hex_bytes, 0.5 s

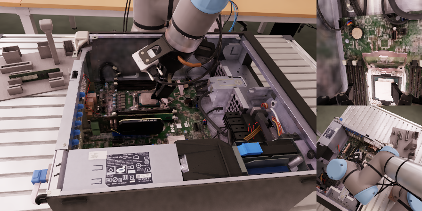R 21 416 480, -26 94 22, 6 24 -97, 68. Camera 474, 5 72 70, 100 -7 0

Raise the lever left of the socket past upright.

8107B9822800800800B3E
